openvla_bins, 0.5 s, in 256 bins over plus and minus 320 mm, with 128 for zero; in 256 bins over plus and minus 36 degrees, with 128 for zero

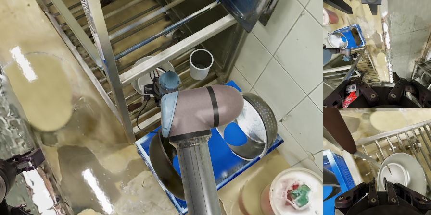R -30 -58 1567, -20 15 97, -12 -98 13, 30. L -318 110 706, -16 -12 98, -95 30 -12, 87. Camera 1682, 0 -36 -93

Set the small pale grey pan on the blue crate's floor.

127 129 130 128 128 128 87 128 128 128 128 128 128 254
